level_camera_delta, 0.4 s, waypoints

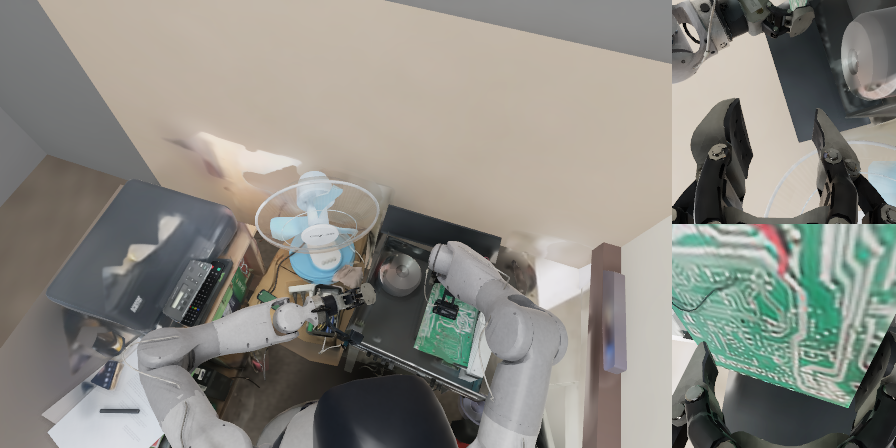R 381 1163 422, 27 96 9, -89 21 41, 110. L 115 1081 361, 93 17 33, -23 96 15, 49. Camera 1293, 1 88 48, 100 -2 0

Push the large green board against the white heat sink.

R513499495500506499501 L500500500500500500501
